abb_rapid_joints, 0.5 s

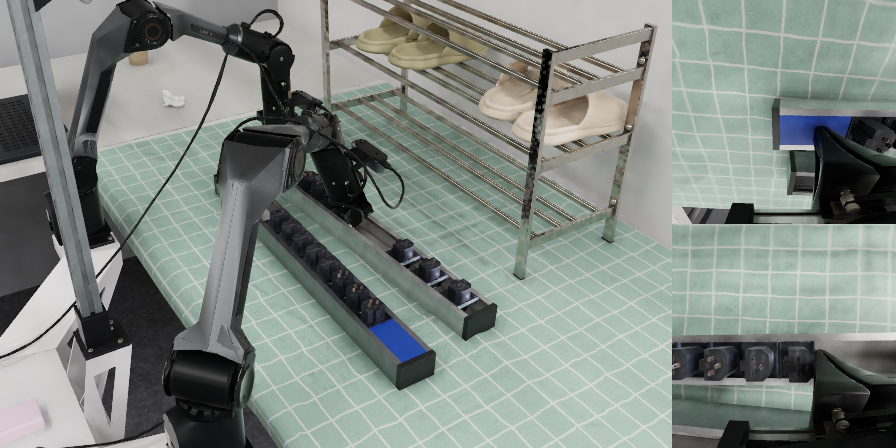R joints 43 132 -104 -16 49 49, 415 26 43, 37 6 -93, 6 -100 -4, 0. L joints -2 115 -84 0 60 -8, 398 281 55, 2 1 -100, 6 -100 -1, 0. Camera -214 -938 777, 44 72 -54, 85 -52 0
T_ROB_R: MoveAbsJ [43.4,131.8,-104.1,-16.0,49.3,48.6], vmax, fine, tool0;
T_ROB_R: g_MoveTo 0.0;
T_ROB_L: MoveAbsJ [-2.2,115.3,-83.9,0.0,59.9,-8.0], vmax, fine, tool0;
T_ROB_L: g_MoveTo 0.0;

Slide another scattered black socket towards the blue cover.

T_ROB_R: MoveAbsJ [41.2,128.4,-101.4,-12.6,48.5,43.6], vmax, fine, tool0;
T_ROB_L: MoveAbsJ [-2.2,117.8,-81.7,-0.1,59.8,-8.3], vmax, fine, tool0;
